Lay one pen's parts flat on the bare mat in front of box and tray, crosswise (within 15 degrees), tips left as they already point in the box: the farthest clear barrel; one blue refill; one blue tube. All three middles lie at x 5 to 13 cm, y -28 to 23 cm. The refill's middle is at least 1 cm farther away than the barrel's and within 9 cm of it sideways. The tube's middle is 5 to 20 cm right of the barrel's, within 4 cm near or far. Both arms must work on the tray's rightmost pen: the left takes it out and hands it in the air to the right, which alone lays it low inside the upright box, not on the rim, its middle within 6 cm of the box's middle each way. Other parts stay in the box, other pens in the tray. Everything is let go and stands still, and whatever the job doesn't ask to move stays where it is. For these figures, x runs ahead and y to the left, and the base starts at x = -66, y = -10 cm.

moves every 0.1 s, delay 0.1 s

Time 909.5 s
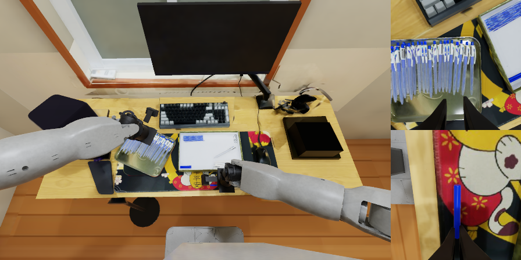C562 R524728299488599499499501600005e615625252 L448686342513595527591500458018e371585260 E500563

R499503500501500501523
R498500499501500501523
R498500497500499500517
R499500497
R499499498
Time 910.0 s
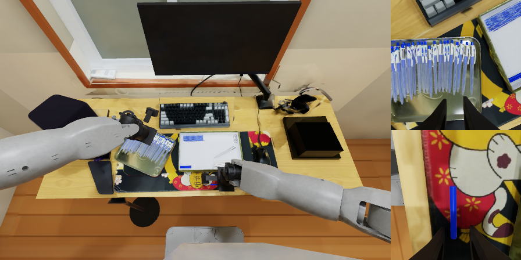C562 R524729301488599501500499600026e614626252 L448686342513595527591500458018e371585260 E500563

R499499498
R499499498
R499484498
R500469499
R500460502
R506462517501497501500e515484508
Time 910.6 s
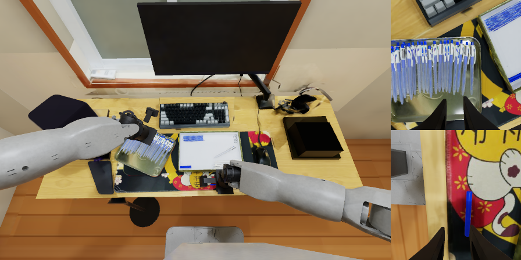C562 R522723296487599498497502600026e616624252 L448686342513595527591500458018e371585260 E500563

R511465530502495502500e514482513
R510474529503496502500
R510484532501493503500
R508489537500489504500
R510492540501490503500
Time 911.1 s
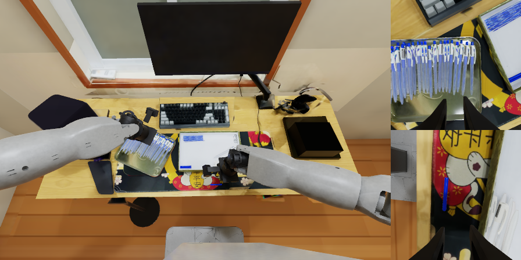C562 R524712306482598495487503599026e620618258 L448686342513595527591500458018e371585260 E500563

R509491543502491503500 L504511495
R507490541501490504500 L509525490
R505491540500489504500 L513533486500501500500
R504492528501493503500 L512526485
R504493528501494503500 L511525485e509518495
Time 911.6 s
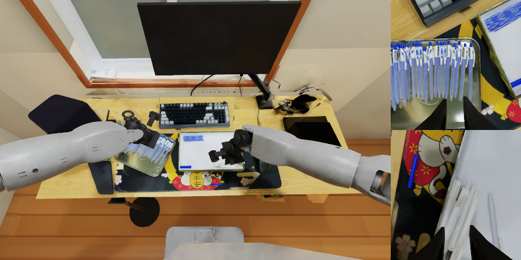C562 R529710324478597491469502595026e619613268 L450693340513595529591500458018e373589260 E500563

R504493531500491504500 L510527489500501500500e510520494
R507494536500490504500 L511533487
R504491530501494502500 L511527483
R501498522502497501500 L508524488
R499507514501497502500e488504503 L503521497
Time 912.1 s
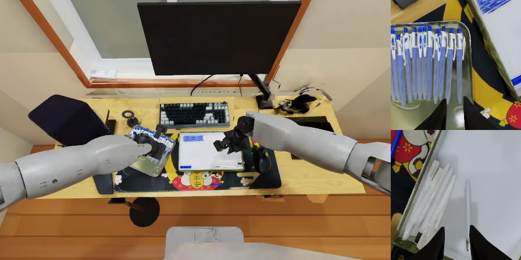C562 R532709335474596487457501590026e615611274 L455707333513595527590500456018e377597259 E500563

R499511511500497502500e487506501 L499521501e510514496
R501512505499498501500 L503517500e509514495
R501508503500498501500 L505514497
R500505504 L504515491
R500505503 L502512494
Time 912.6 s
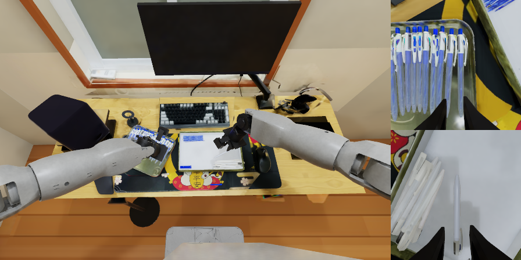C562 R532714339473595485453500588026e610613275 L455714335513595529590501457018e381602259 E500563

R499506502 L501508499
R499507501 L501507500
R499506501 L502506500
R499506501 L502507499
R499503502 L502505498
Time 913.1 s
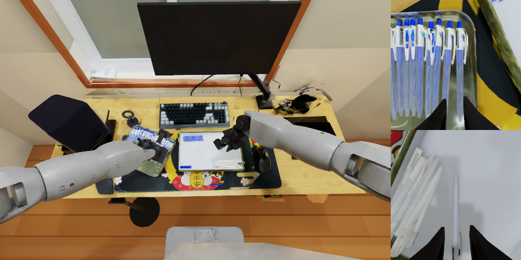C562 R532718340473595486453500588026e608614275 L455718335513595529590501457018e383604259 E500563

L502503498
R499498502 L501501498
R500498502
R500498502 L501500499
R500498501
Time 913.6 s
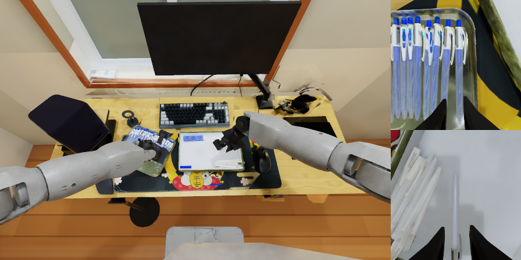C562 R531719340472595486453500588026e607614275 L455720335513595528590500457018e383604259 E500563

R500498501 L501499498
L502499498
L501499499
hold
L501498500
L500498500
L500498500
L500498500
R500511497 L501508496500501500500
R501525495499501500500 L501517492
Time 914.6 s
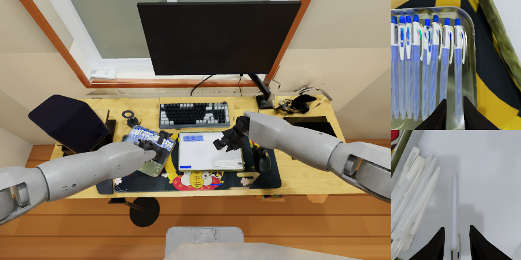C562 R531719340472595486453499588026e607615275 L455720334513595529590500457018e384605259 E500563

R500524494 L501520492
R497517493 L501516494
R496508497 L500509500
R496504500 L500505503e505506495
R498501502 L500501502e503504495
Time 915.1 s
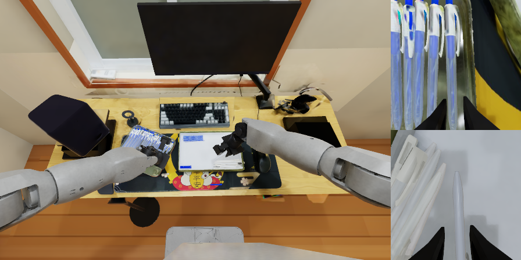C562 R532728338473595484453501588027e603618274 L455728332514595528590500456018e386608258 E500563

R498499504 L499501497
R498498503501500500474 L499500496499500500482
R498498503501500500474 L499500498499500500482
R498498504502501500488 L499499499499500500493
R498498503501501500492 L500498499499500500493
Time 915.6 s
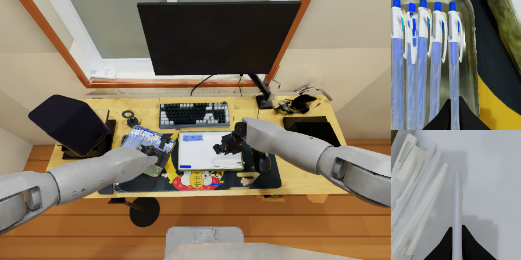C562 R532728338472595484453501588010e602618274 L456729333514595529590501456008e387609257 E500563

R499499502501500500492 L499498499499500500493
R500498501500500500492
R500485500 L500485500
R500471500 L500471500
R500462499 L499462500
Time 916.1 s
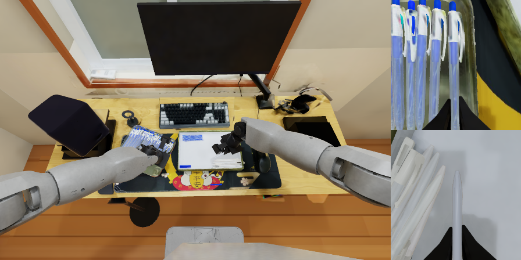C562 R530727338472595485453500588010e603617274 L456727331513595527590500456008e386609257 E500563

R508460503 L498461502
R509474505 L498472508
R508488502 L497486508
R505497499 L498495504
R503500495 L498497502
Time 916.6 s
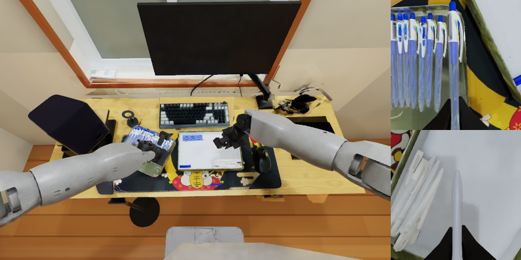C562 R531715340472595487453498588010e610613275 L456716331515595527589499455008e381604256 E500563

R502499496 L499497502
R501498496 L499498501
R501498498 L499498501
R501498499
R501498499 L500498500
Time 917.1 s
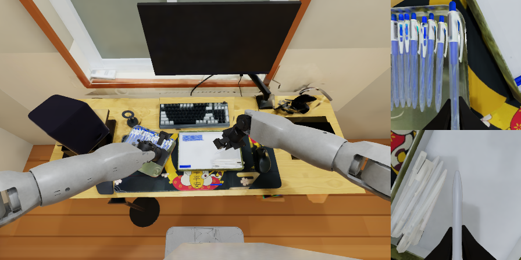C562 R531715339472595486453499588010e610613275 L456716331514595527589499455008e381604256 E500563

R501498499
hold
L500498501
L500498500
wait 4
R489498490
R479498479
R472497472
R473499470
R473499472
